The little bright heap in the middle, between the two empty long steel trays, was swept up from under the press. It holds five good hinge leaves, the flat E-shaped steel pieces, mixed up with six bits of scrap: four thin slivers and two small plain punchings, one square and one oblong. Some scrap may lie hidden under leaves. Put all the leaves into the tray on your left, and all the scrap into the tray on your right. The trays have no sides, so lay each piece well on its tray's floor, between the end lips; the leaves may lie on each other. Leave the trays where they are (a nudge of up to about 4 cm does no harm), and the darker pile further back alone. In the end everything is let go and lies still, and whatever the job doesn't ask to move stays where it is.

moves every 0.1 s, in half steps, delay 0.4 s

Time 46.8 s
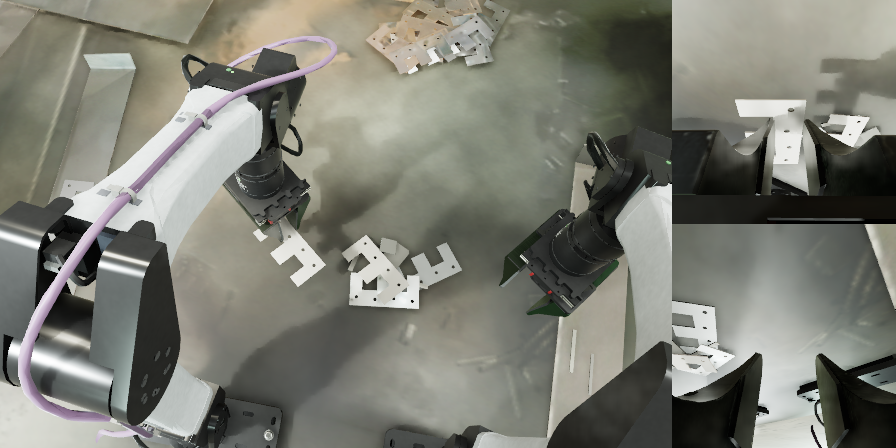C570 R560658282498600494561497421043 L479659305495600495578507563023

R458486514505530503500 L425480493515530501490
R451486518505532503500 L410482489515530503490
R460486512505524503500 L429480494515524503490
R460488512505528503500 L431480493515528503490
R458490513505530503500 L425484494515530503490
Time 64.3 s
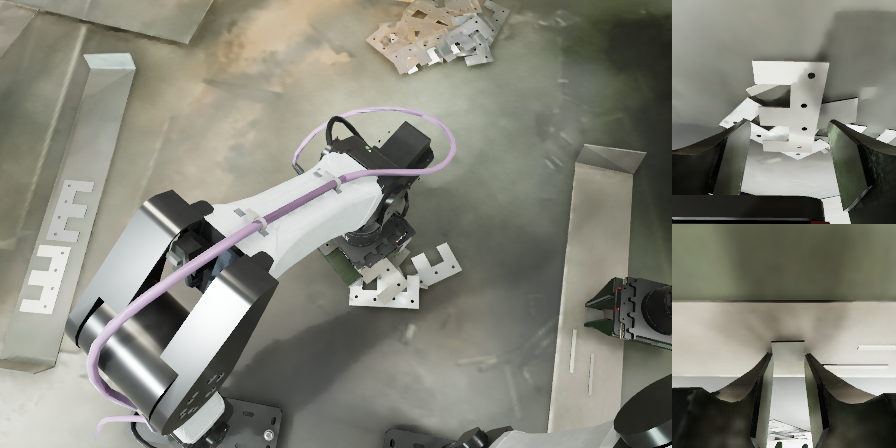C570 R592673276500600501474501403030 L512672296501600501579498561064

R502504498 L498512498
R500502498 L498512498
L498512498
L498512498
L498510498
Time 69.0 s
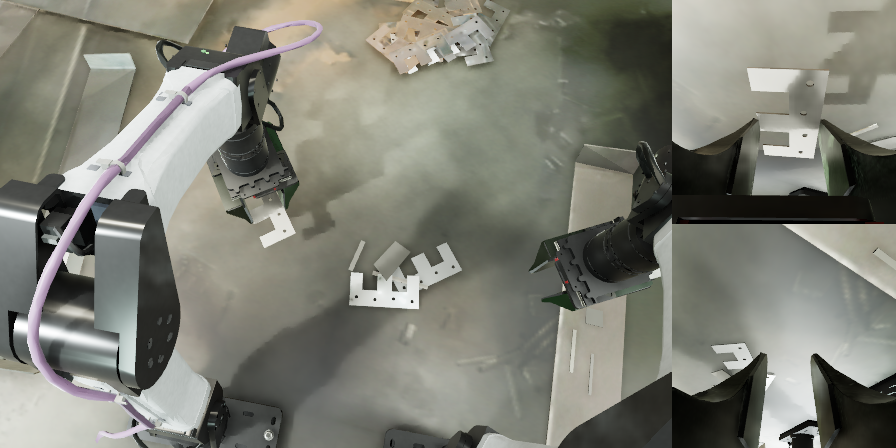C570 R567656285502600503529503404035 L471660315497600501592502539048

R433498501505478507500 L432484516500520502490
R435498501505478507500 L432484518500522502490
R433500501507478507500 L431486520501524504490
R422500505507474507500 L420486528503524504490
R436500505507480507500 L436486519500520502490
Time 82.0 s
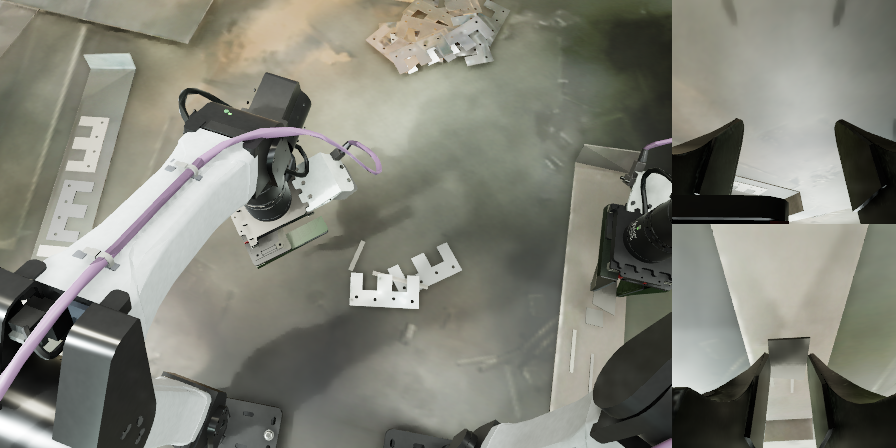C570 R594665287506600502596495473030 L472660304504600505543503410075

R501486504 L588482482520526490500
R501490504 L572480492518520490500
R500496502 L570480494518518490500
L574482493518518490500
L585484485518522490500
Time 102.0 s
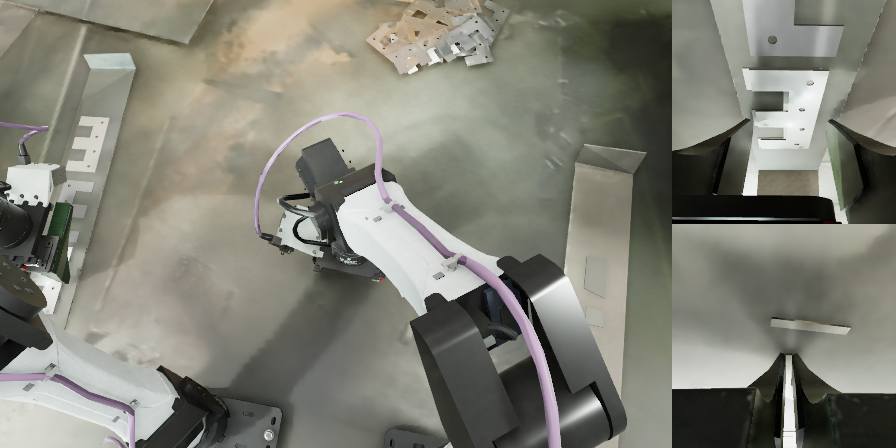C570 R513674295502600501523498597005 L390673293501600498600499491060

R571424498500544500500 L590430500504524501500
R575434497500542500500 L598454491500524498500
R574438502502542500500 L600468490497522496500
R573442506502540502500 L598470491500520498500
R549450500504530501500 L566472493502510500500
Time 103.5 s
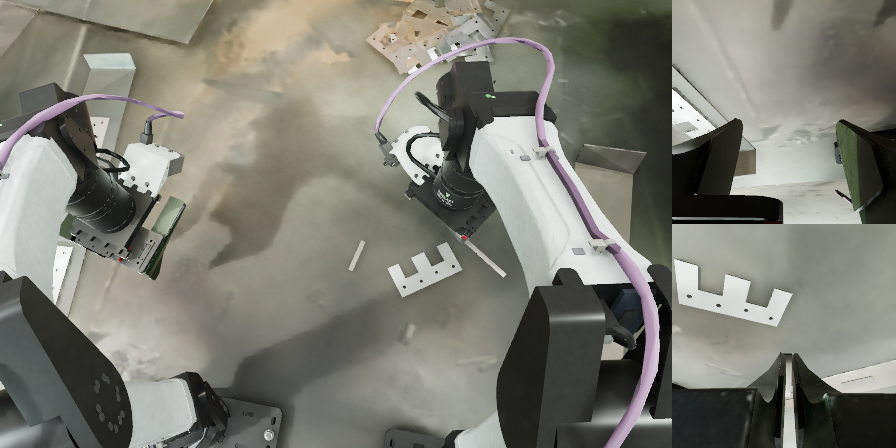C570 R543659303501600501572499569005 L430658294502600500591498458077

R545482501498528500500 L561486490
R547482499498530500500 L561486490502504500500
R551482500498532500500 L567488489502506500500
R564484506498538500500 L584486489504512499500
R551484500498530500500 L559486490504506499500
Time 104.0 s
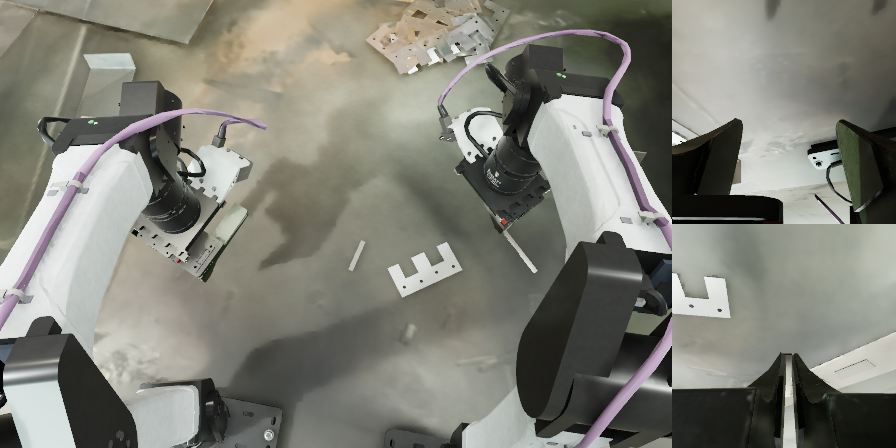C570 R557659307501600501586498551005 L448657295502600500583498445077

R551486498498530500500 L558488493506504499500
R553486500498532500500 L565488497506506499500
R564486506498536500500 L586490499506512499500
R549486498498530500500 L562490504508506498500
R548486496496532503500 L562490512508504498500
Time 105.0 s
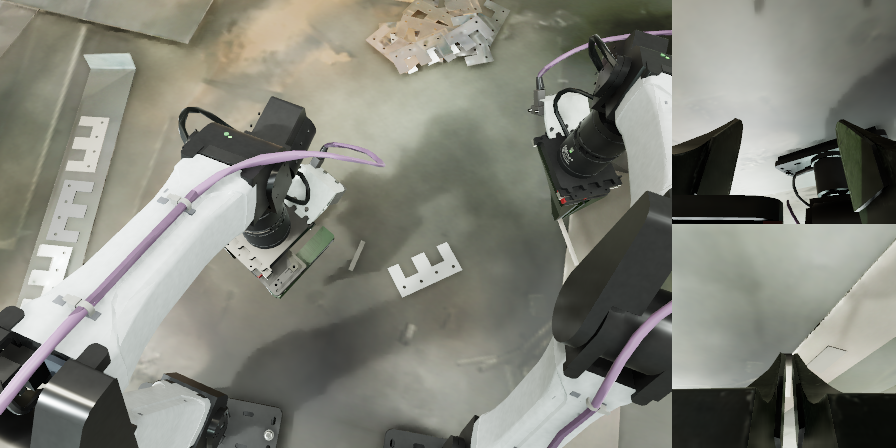C570 R579660313502600502598498519005 L474658291502600498572497431077

R560492506498538502500 L596494524513512495500
R542492496496530503500 L576492524513508495500
R545494489497532505500 L574492524513508495500
R545496491497534505500 L578492525513508495500
R558500503499540504500 L597496526513512495500
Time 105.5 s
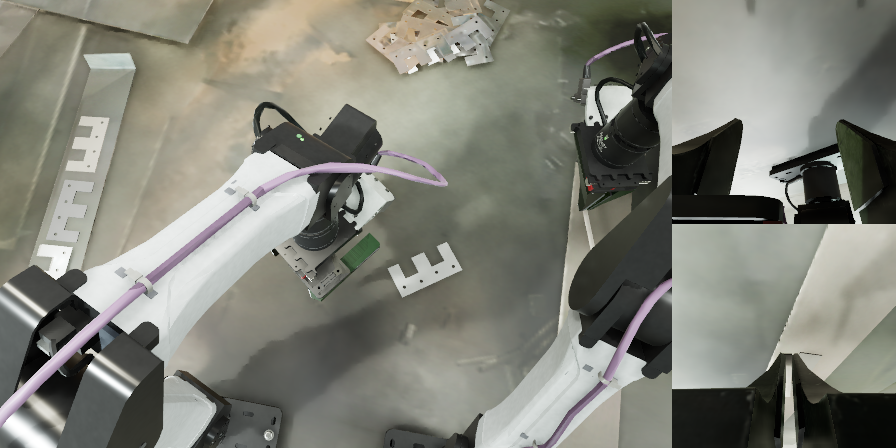C570 R591661317503600503600497501005 L488659291502600498565497424077

R540498494497532505500 L576494522511510496500
R517492484495522505500 L574494524511508496500
R494482479493512505500 L580494523511510496500
R491478485496508503500 L592498520511512496500
R492480489496506503500 L574498514511512496500
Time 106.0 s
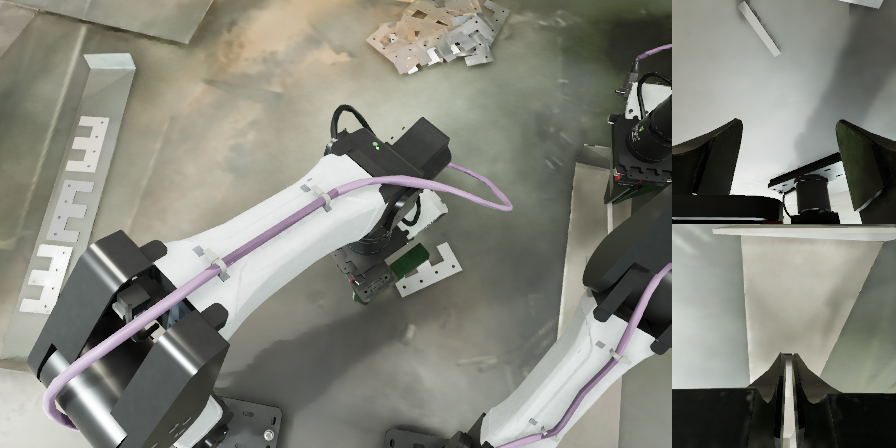C570 R603664320503600504598497483005 L503660291503600499556497417077

R492484489496506503500 L560498517511508496500
R494484491 L553496520511506496500
R497488495 L557496521511506496500
R499492496 L553496518512506498500
R500494500 L544496518510504498500
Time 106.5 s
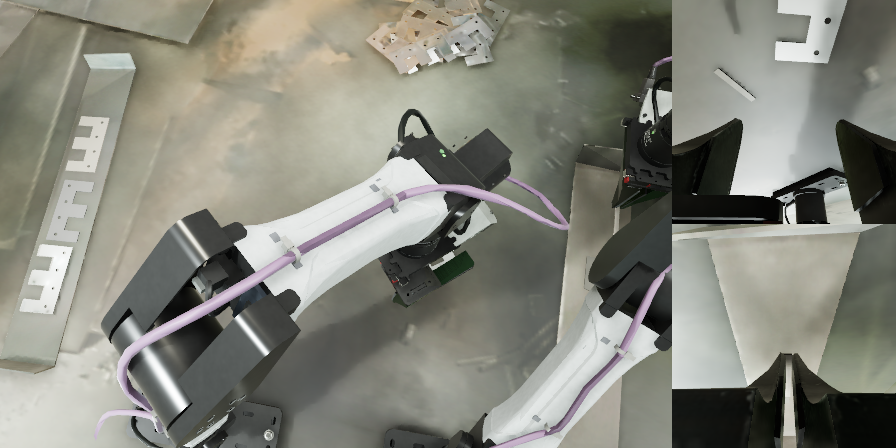C570 R605665318502600502597498476005 L516661291504600499549497413077

R502496502 L538494519510502498500
R502496502 L532494518510502498500
R502496502 L529494515510502498500
L531494514510504498500
L531494514510504498500
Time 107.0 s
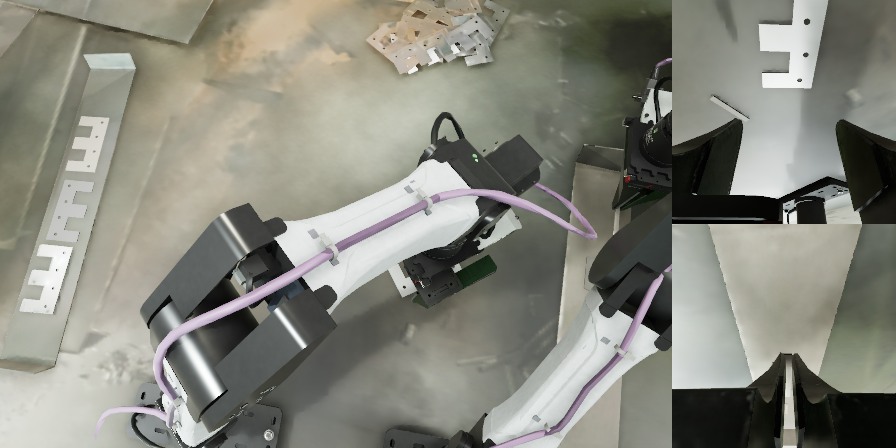C570 R604663317501600500597499475005 L523663291505600500544498410077

L525494515510502498500
L519492515510500500500
L515492515510500500500
L516492517510500500500
L513492516508500498500
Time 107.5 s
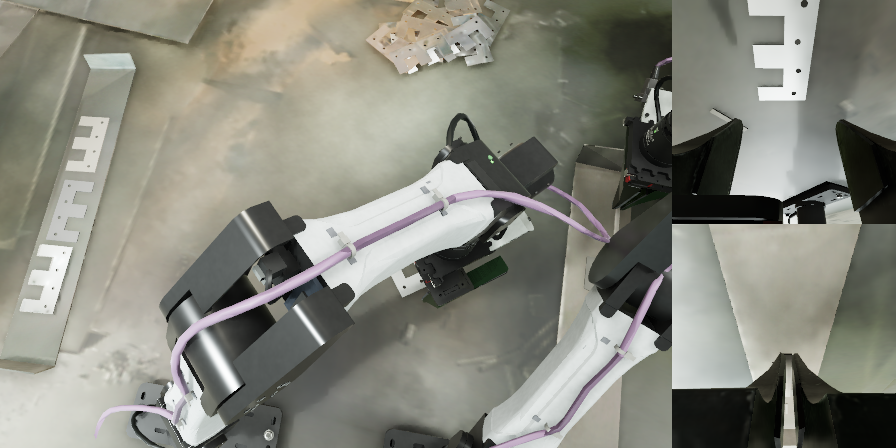C570 R604663317501600500597499475005 L527663291506600500542498409077

L513492516508500498500
L511492512508500498500
L507496507
L505498503
L503500504
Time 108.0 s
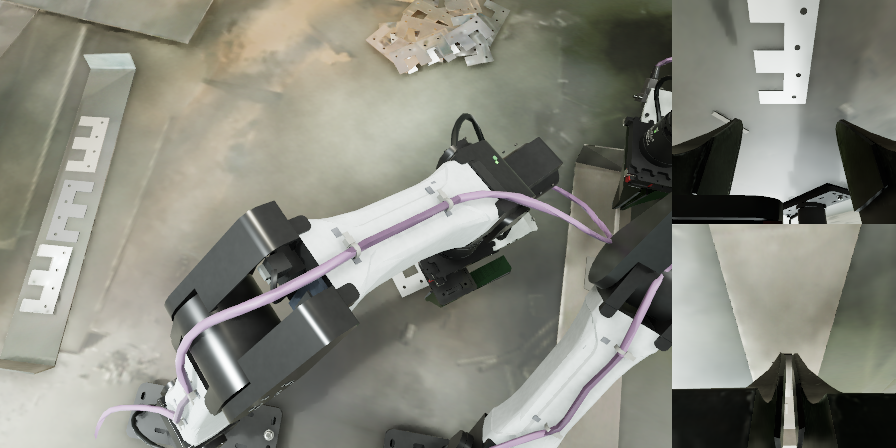C570 R604663317501600500597499475005 L528663292506600502542499409077

L503500504
hold
hold
hold
R505504507 L507508505498500502492
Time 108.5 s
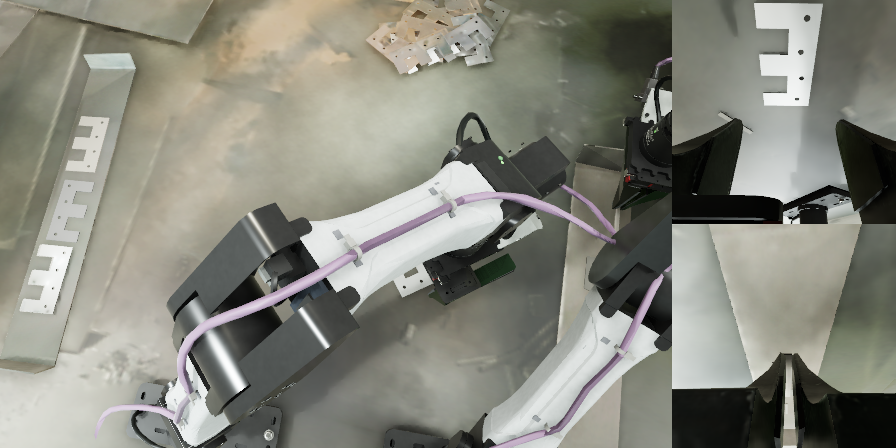C570 R604663317501600500597499475005 L529662293506600504542502409077

R511510514 L512516508497500505492
R514526518498500502500 L512536510495500507495
R509550515495500505500 L507548505494500509500
R500568500487500509500 L502544502493502507500
R495572495485500509500 L507536505495502505500
R500560500489500508500 L512526508496500503500
R503550504493500505500 L512520510
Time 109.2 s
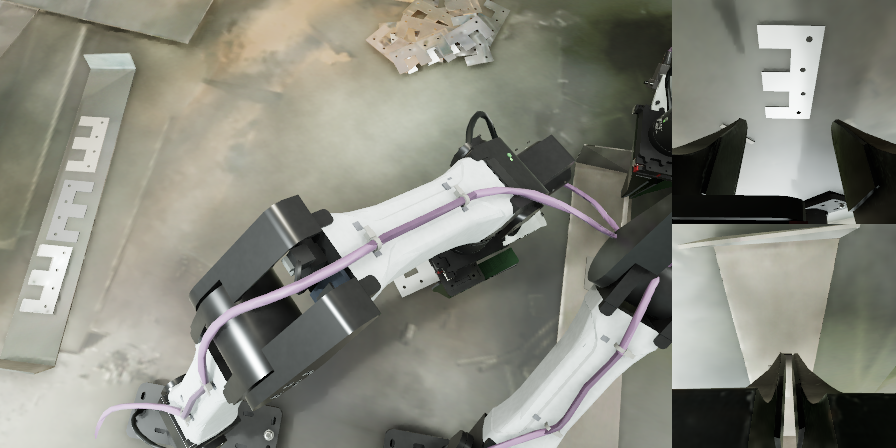C570 R607661322505600506597497475005 L531666295504600503542501409070

R500540500493500505500 L507514505
R495534493491500506500 L500506500
R495530493491500506500
R492530489491500506500
R492540489489500506500
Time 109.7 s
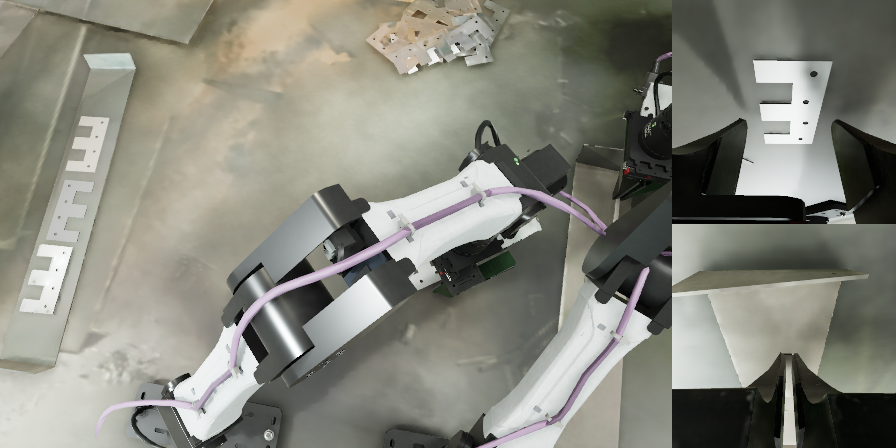C570 R608668323503600503597498475005 L533673296500600501542501409070

R491546487489500506500
R494544489489500506500
R496534491491500506514 L498506500498502502500
R496530491493500505513 L498512500
R496524491493500504510 L498518498497502505500
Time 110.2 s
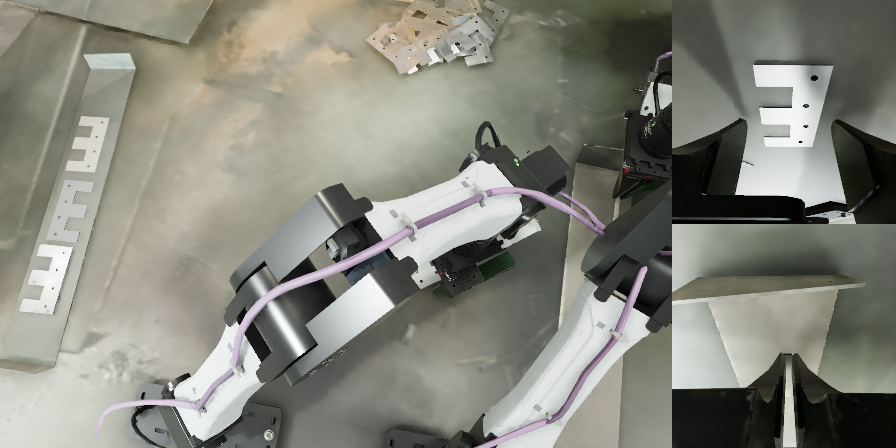C570 R608669324503600503597498475005 L533673296500600500542501409070

R495518493495500503500 L498518498
R495518493495498503500 L498512498
R496518493495500503500 L498506498
R496516493 L498508498
R496510493 L498508498
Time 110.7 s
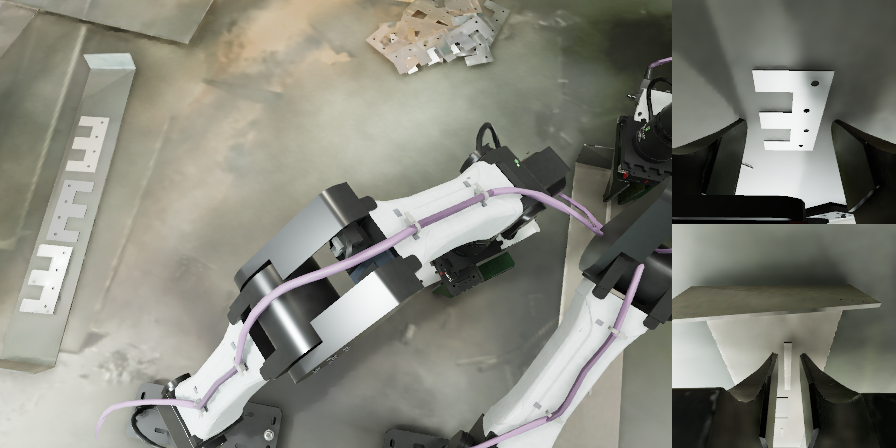C570 R608672323501600501597499475017 L533675296499600500542500409070

R497502496 L496508499
R497500496 L498506498
R497502496 L498506498
R499502496 L498506498
R499502496 L498506498
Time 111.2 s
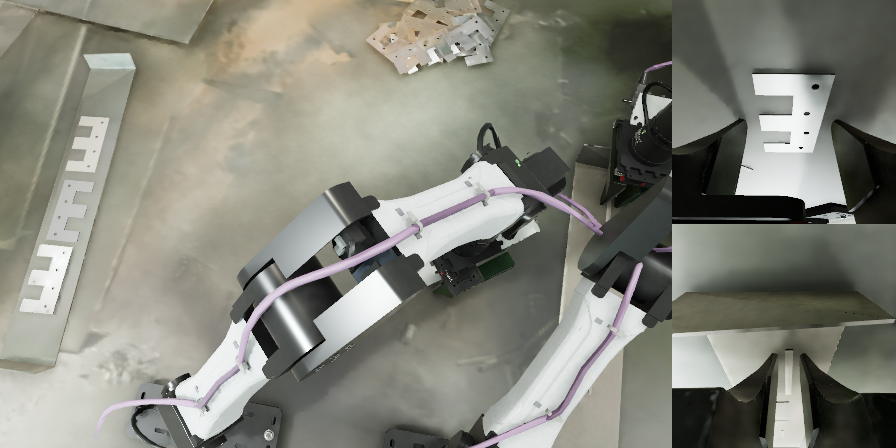C570 R607674323500600500597500475017 L533675296499600500542500409070

R499500496 L498506498
R499500496 L498506498498500502460
R497500496 L498506498498500502460
L495506497498500502460
R497502496 L493506497498500502460
R499502496 L493506497498500502460
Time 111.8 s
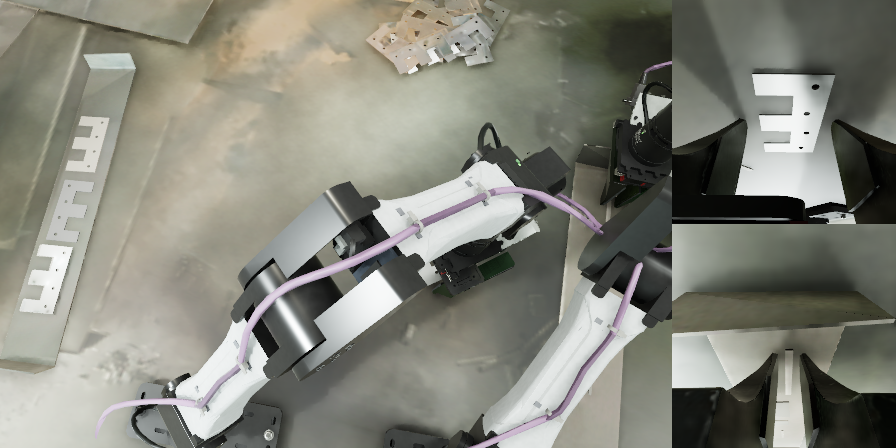C570 R607674323500600500597500475017 L533675296498600500542500409062

L493506497498500502460
L493506497
L493506497
L493506497
L493506497
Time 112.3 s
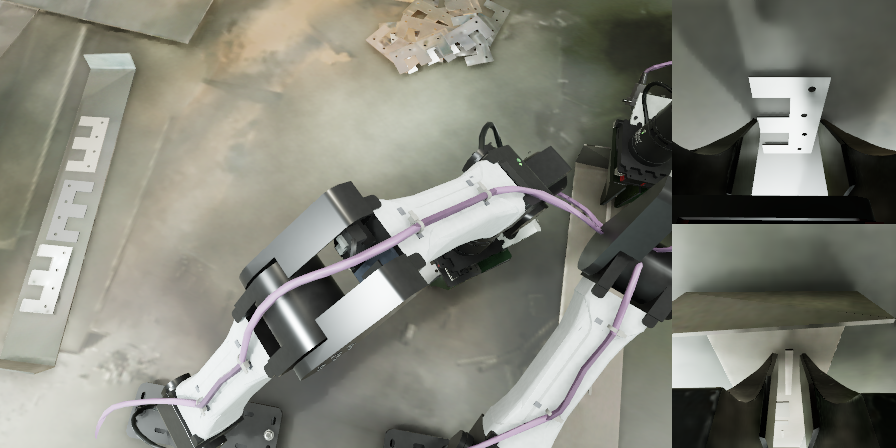C570 R607674323500600500597500475017 L533675296499600500542500409048

L493506497
L493506497
L493506497
L493506497
R497492496500500500500 L493492497
R497482496502500498500 L493478497
R495464495505500497500 L476448501498492502490
R494444499509500494500 L458416502500484502490
R486430503515502493500 L431410502499480504490
R477416509520502490500 L412402507502474502490
R471402516526504487500 L398402510504472499490
R484412534529504484500 L418424498502480502490
R477426539530504486500 L416440496500482502490
R467442531528504488500 L411452495501482504490
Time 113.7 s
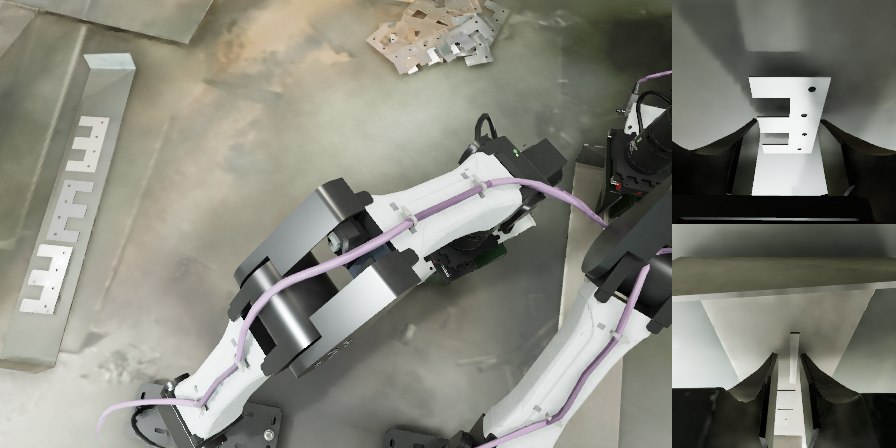C570 R604673317497600494597502475017 L530672297497600498545500411048

R453446522525506491500 L395452494501478504490
R469444531526506489500 L418450500504482499490
R471442538530506488520 L419450502506484499490
R464448534531506490520 L414456501506484499490
R452450524527506493512 L400460500504484501490
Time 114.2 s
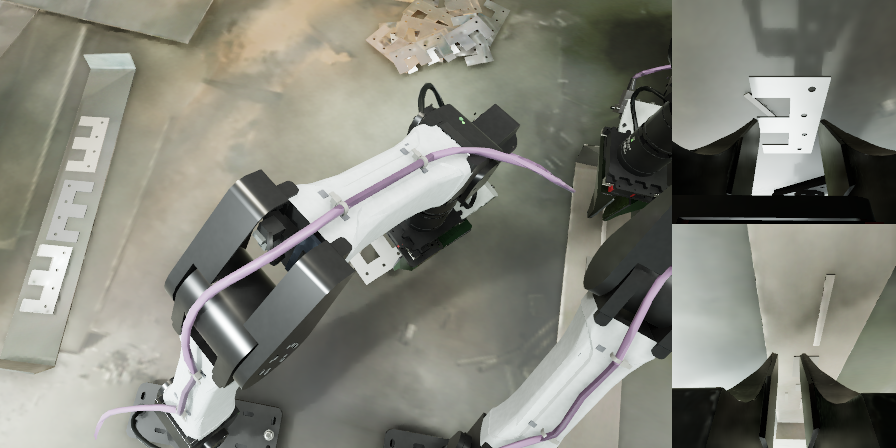C570 R595665314498600496597501474017 L516664300497600498556500417048

R465452531529506490500 L421462503506486499490
R466452535529506490500 L425462505508488498490
R461456530529506492500 L421466503508488498490
R450458524527506495500 L407466502508486498490
R464458532527506495500 L425468505508488498490
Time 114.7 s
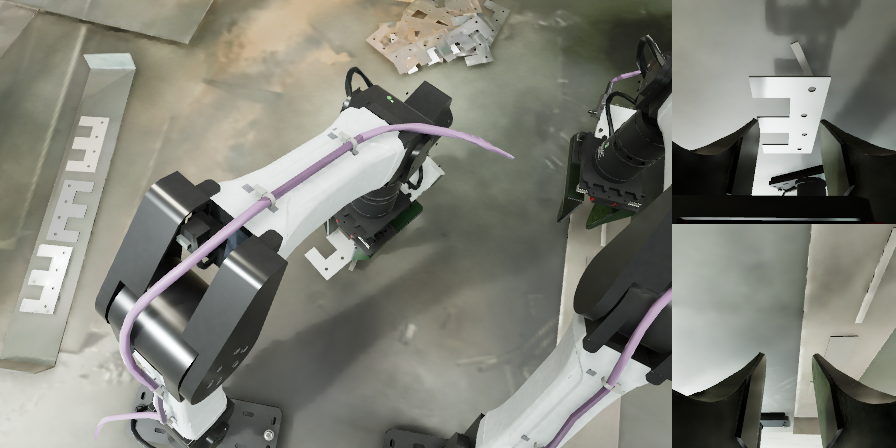C570 R585662311498600498596501473037 L500661302496600497567501426048

R462458534529506494500 L428468506510490498490
R457460531529508494500 L424472505510490498490
R444462524527508495500 L409474504510486498490
R460460533527506495500 L427474504510488498490
R460462534527506495500 L432474505510490498490
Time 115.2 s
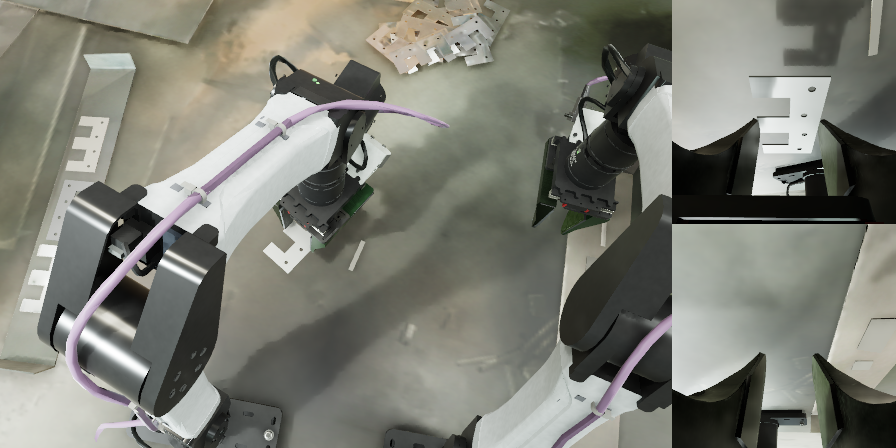C570 R575661309498600500596502472037 L486660305496600497575501433048

R457466531528508496500 L428476506510492498490
R443468522526508497500 L411476505510488498490
R457466529526506497500 L429476504510490498490
R458466533528506498500 L433476503510492500490
R455470531528508498500 L431478503510492500490
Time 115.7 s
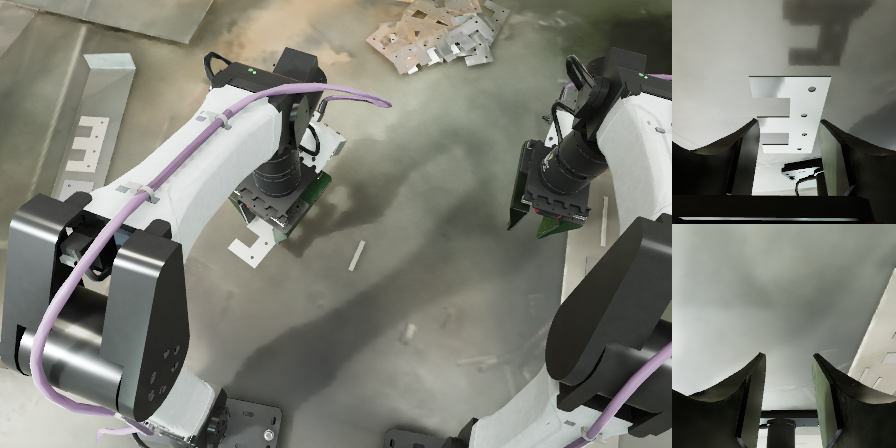C570 R565660306498600502595502470037 L473659307496600497581501441048

R442472524526508499500 L415480505510488500490
R453468530526506499500 L431478502510488500490
R453468532527508501500 L433480501510490500490
R451470530527508501500 L431480503510490500490
R439474522525508501500 L416482509510488500490
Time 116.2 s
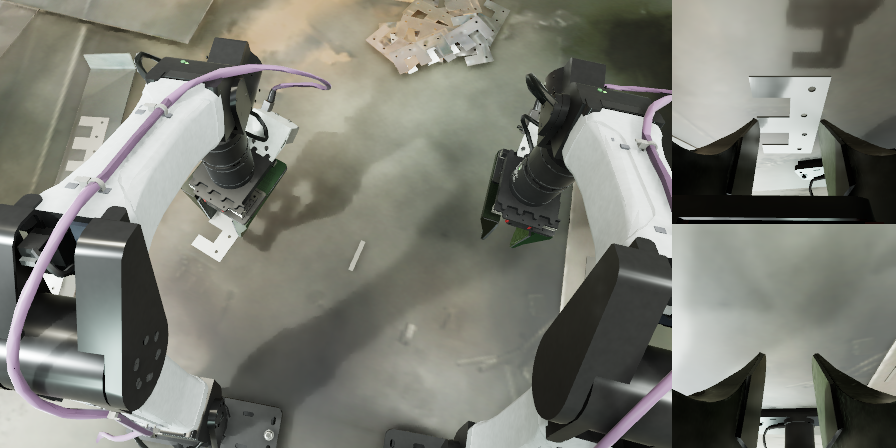C570 R555660303498600502595503469037 L458659310497600498586501449048

R451472528525506501500 L434482507510490500490
R451472530525508503500 L437484513511492502490
R449474529527510503500 L432486518509492502490
R435476523525508503500 L416488521508488500490
R449474529525506503500 L434488515508488500490
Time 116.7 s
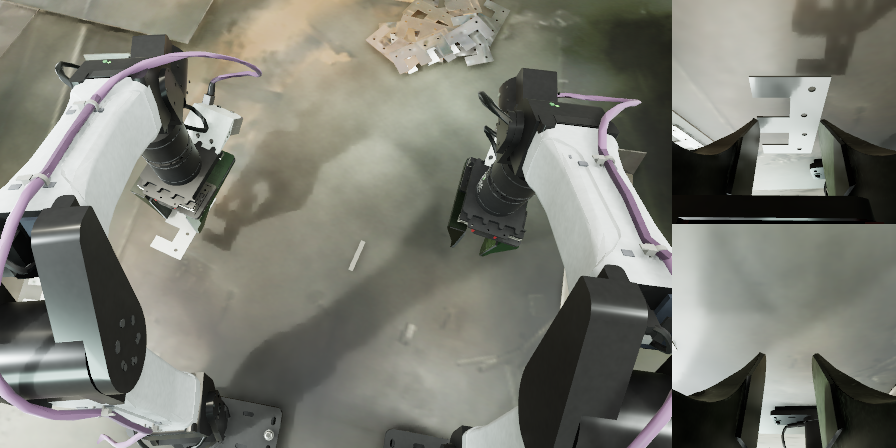C570 R544660300498600503595503468037 L443659310497600499592502460048

R449474533525508503500 L436488515508490500490
R447476529525510503500 L434488515508490500490
R433478523525508503500 L418490518508486500490
R446476527525508503500 L435490511506488501490
R449476531525510503500 L437490511506490501490
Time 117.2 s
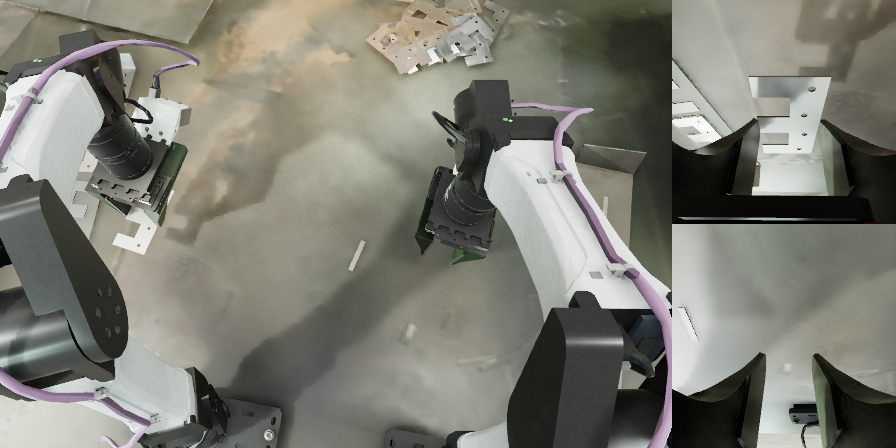C570 R534661298497600504594504467037 L429660312497600500595503469048

R445480529523510504500 L433490513506490501490
R438480527523508504500 L426490517506488501490
R446478527524508506500 L436490509506488501490
R455480529523510504500 L450490504506490499490
R462480532523510504500 L462488504504494499490
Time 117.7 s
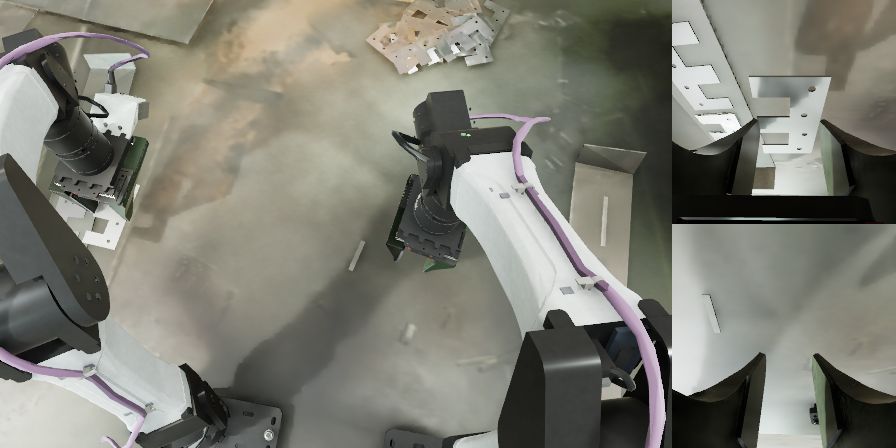C570 R524662295497600504594505465037 L416661315496600501597504477048

R460480533521508504500 L463488507506494499490
R466480533521506504500 L466490503504492497490
R472480534521506502500 L473490499504494497490
R474482534521506502500 L480488500504496497490
R476484533521504502500 L485486497
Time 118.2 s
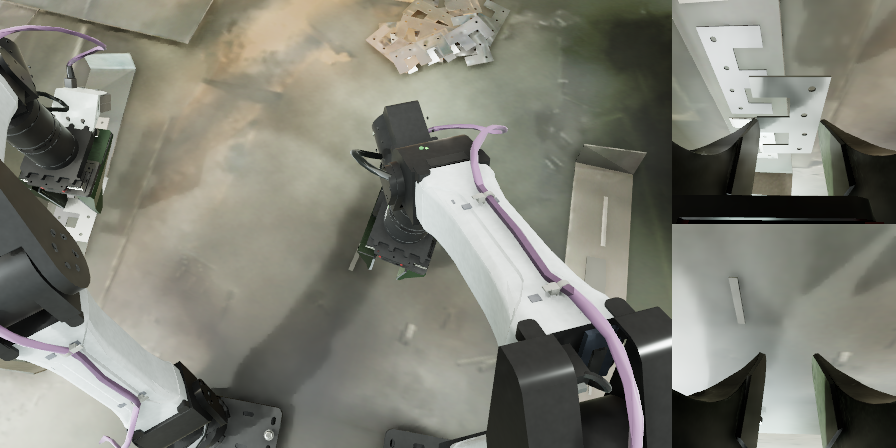C570 R515663293496600504593505464037 L404663318495600503599505485048

R478484535519504502500 L485484499504496497490
R480486535519504502500 L485486497504496497490
R478486533518504500500 L485486497503496495490
R482486534518504500500 L491486494
R487486535518504500500 L497484495
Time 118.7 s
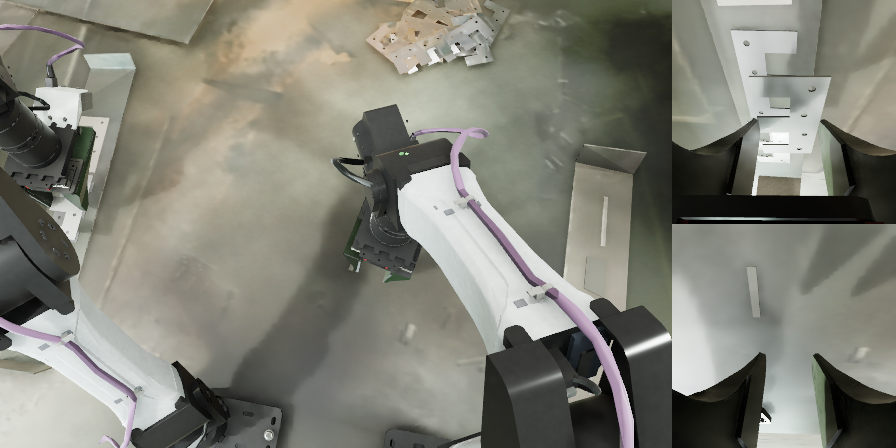C570 R511663292496600504593505463037 L398664319495600503599506489048

R491486536518504500500 L505484493
R493486538518504500500 L507484493
R493486538518504500500 L507484493
R493486534516502501500 L507484493
R493486528515500501500 L505484493
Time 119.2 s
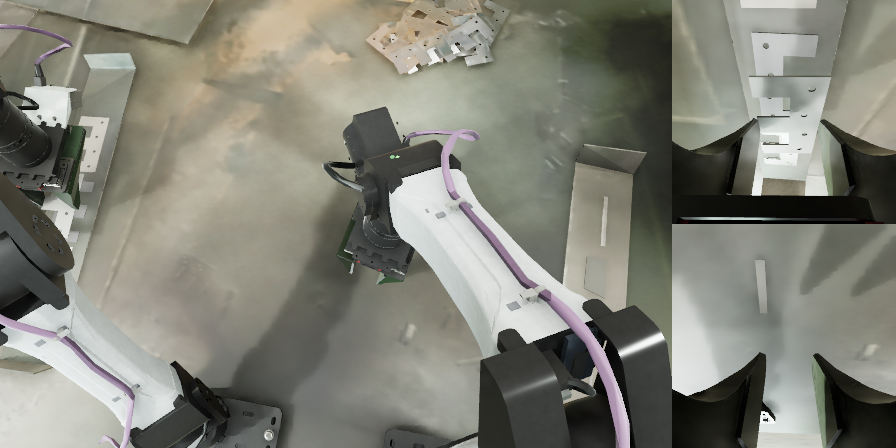C570 R509663292496600504592506462037 L395664319494600504599506491048

R494486522511500502500 L503484493
R495486515509500502500 L501484496
R496486511507500503500 L502486498
R497486507 L500488500
R499490504 L498488502
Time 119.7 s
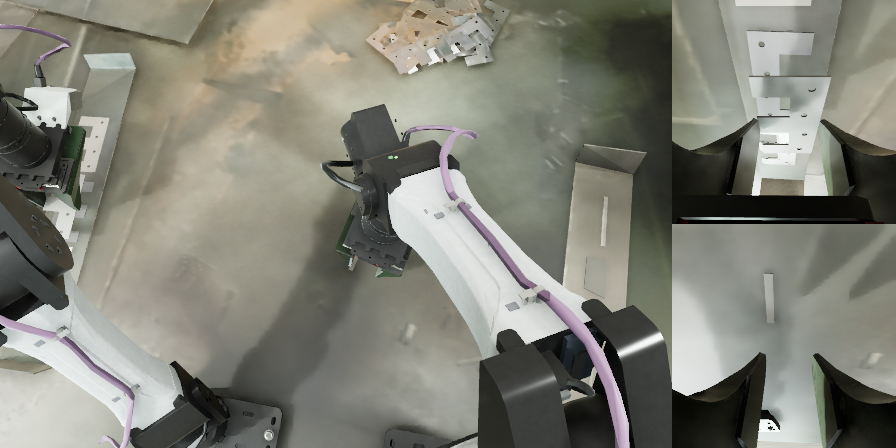C570 R509664295496600509592507461037 L396664319497600504600504491048

R500494502 L498488502
L498488502
L498490502
L498492502
hold
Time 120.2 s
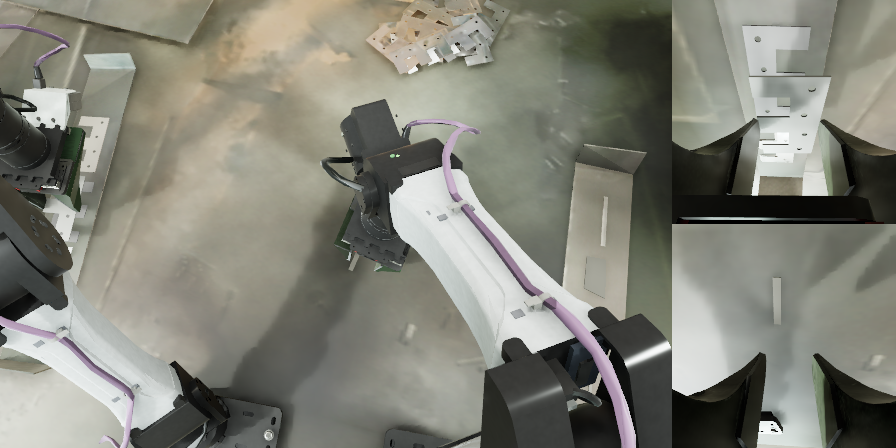C570 R509662296496599512592509461037 L396664318498600503600502491048

hold
hold
hold
R497508507494500499492 L497508507498500500490
R495516513489500496492 L495512513496498499490
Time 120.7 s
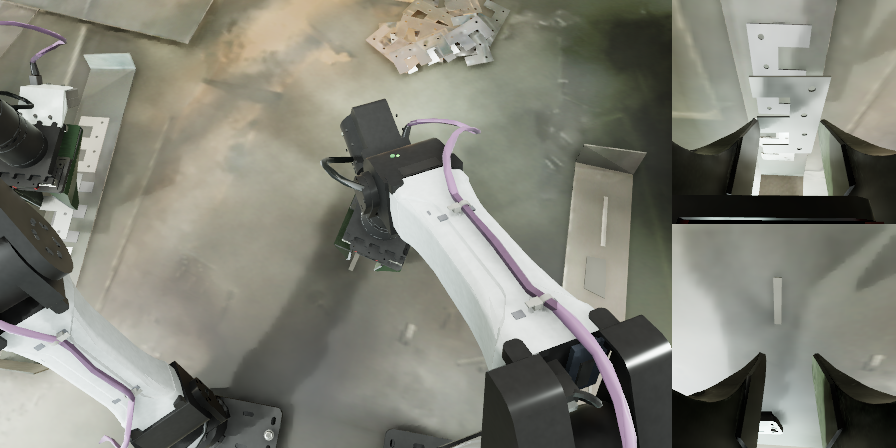C570 R509662296496599512592509461037 L396662319497600504600504491048

R494540520485500495495 L491530518493498497490
R497566507476502493500 L493550518489498494490
R505570493476502493500 L501570506484500491490
R502560498480500494500 L504578501482500489490
R499546506485500495500 L504570501484498491490
R496542509487500496500 L501562504486498493490
R500536500489500496500 L502552502489498494490
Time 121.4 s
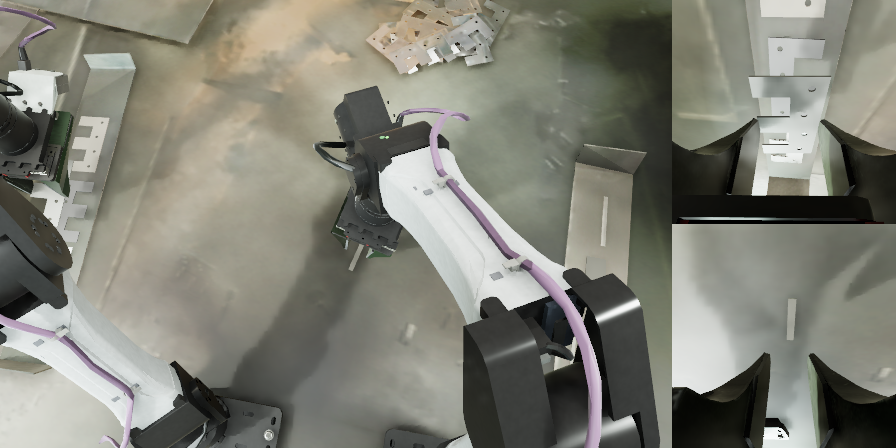C570 R507665301497599510592507461030 L393661323495600507599506491048

R502528491489500496500 L505546497489498494490
R502524491491500498500 L507540495489498494490
R502522491491500498500 L507540495489498494490
R502524491491500498500 L509548494489498494490
R502524489491500498500 L509556492486498493490
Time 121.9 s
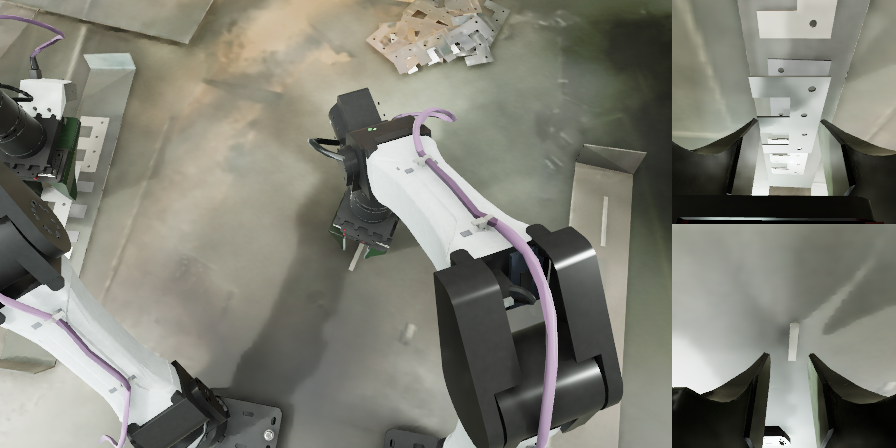C570 R506670303498600505592503461030 L392666324497600504600503491048

R502520491491500498500 L509552492486498493490
R503518493493500497500 L505540495491498496514
R502518498493500497500 L504528497493498497513
R500518500 L504524497493498497512
R500514500 L504524497493498497500
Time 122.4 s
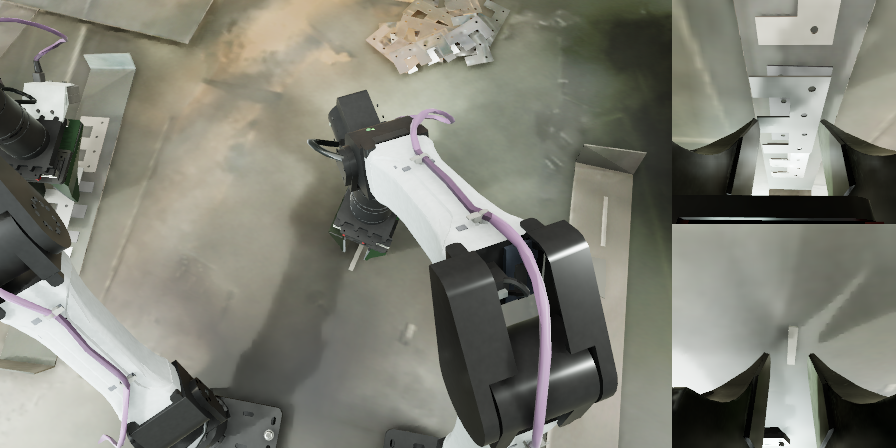C570 R507672302499600503592502461030 L392669324499600502600502491048

R500508500 L505524495493498497500
R500508500 L507522493493498497500
R500508500 L505516495
R502508500 L503510495
R502508500 L503506495
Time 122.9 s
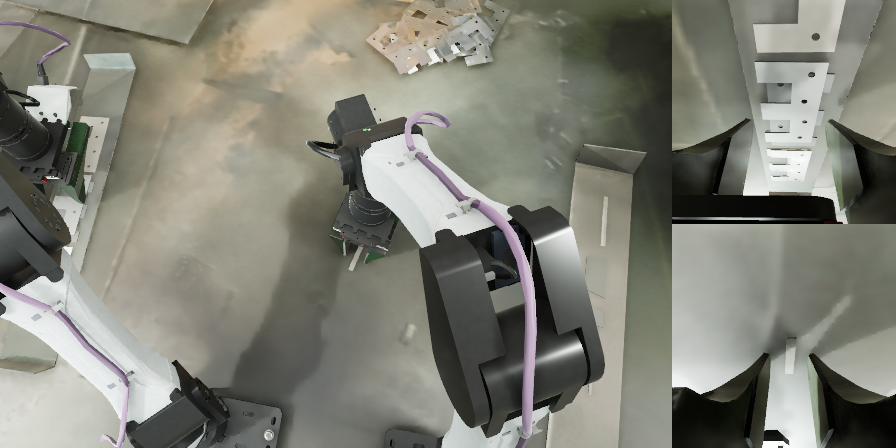C570 R507674302500600500592500461030 L392671324499600501600501491060

R502508500 L504504497
R500508498 L504502497
R500508498 L504502497
R502508498 L504502497
R502508498 L504502497
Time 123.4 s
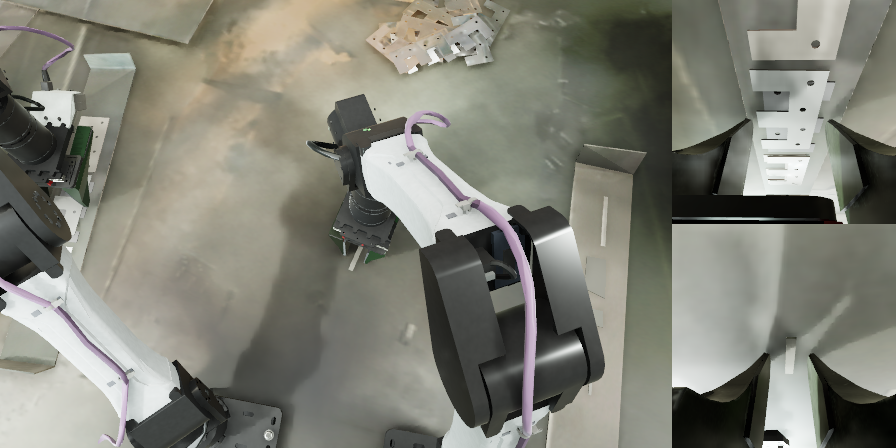C570 R507674302500600500592500461030 L393673323501600499600499492060

R502508498
R502508498
R502508498
R502508498
R502508498496500499494
R502508498496500499494
R502508498496500499489
R503508495498500498489
R503508495498500498489
R501508494498502500491
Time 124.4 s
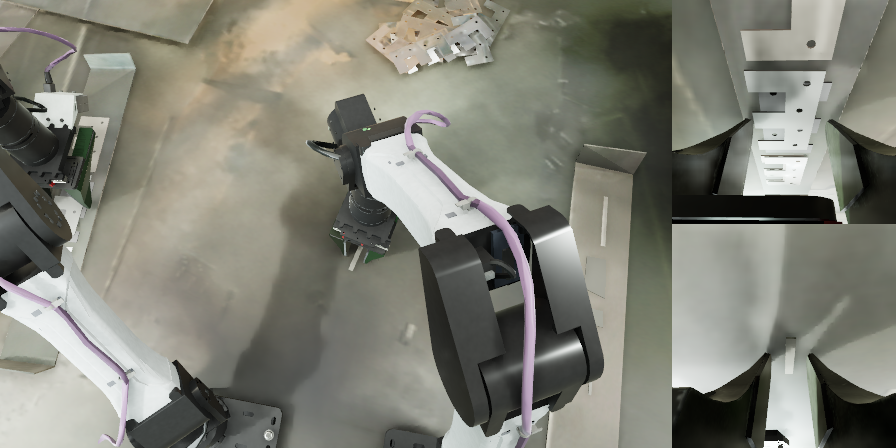C570 R507674302500600499592499461027 L393673323501600498600499492060

R501508494498500500492
R501508494498500500494
R499508496498500500495
R499508496498502502495
R499508496498502502495
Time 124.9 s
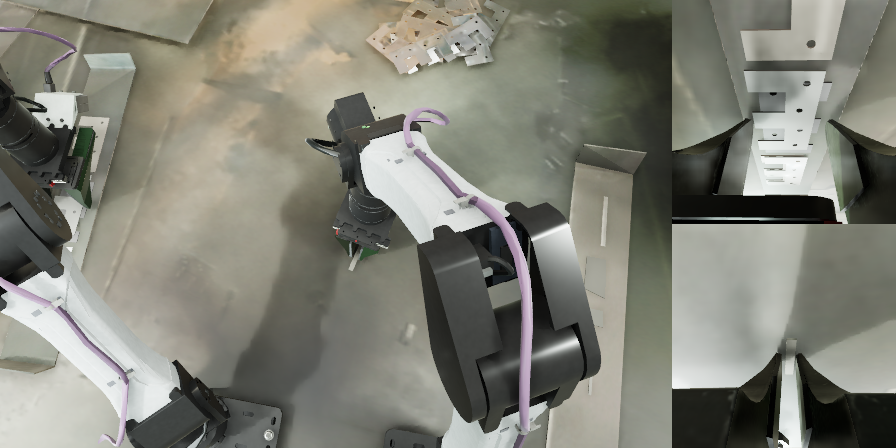C570 R507674302501600499592499461009 L393673323501600498600499492060

R499508496498500502495
R497508495498500502504
R497508495
R497508495
R497508496
R497508495
R497508495
R497508495
R497508496
R497508496
R497494496 L498484500505500503500
R497480496 L498470500507500505500
R509448496500498500500 L498446502512500508500
R518418500 L494418509519500513500
R544406497500496500500 L492414512521500514500
R570404492500494500500 L494424509519500513500
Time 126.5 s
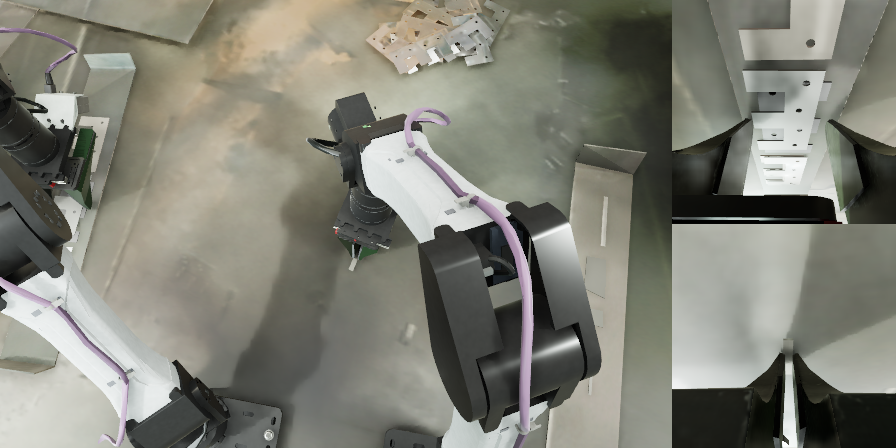C570 R507674302501600498592498461006 L394674322501600497600498492060

R585408485500492500500 L497446505514500509500
R591418484502490500500 L499468504509500504500
R591428484502488500500 L497476505507500505500
R591436484502488498500 L495476507507500505500
R591444486502486498500 L495476507507500505500
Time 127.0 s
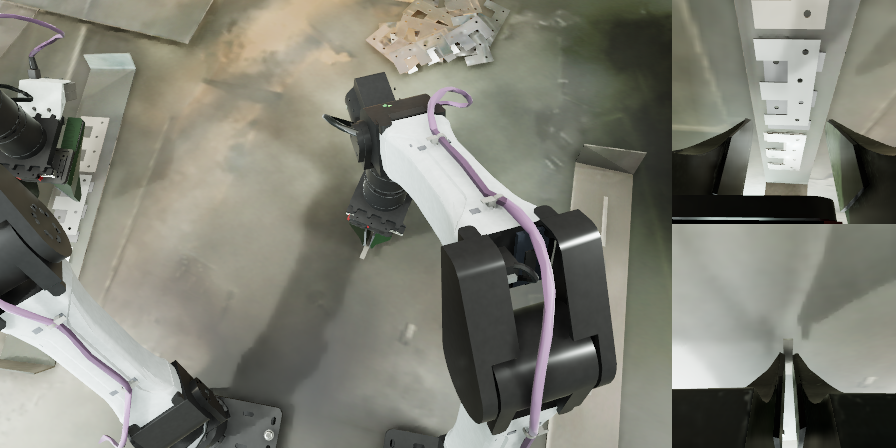C570 R513668305501600499592499460006 L393664323497600504600504492060

R591446488504486497500 L495476507507500505500
R592446490505486497500 L495476507507500505500
R594448489505486497500 L495478507507500505500
R594450491505484497500 L495482507505500503500
R592452492505484497500 L497490505
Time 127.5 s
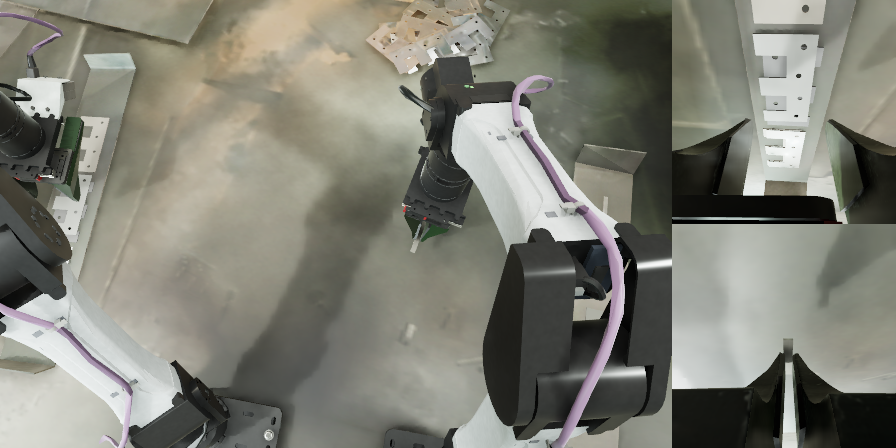C570 R531663306500600499592499461006 L393663322496600505600504492060

R592458492504484497500 L497498505
R590466490502484498500 L496498503
R587474489500486498500 L499498504
R587484487498486498500 L497498505
R585488485496486499500 L498500502
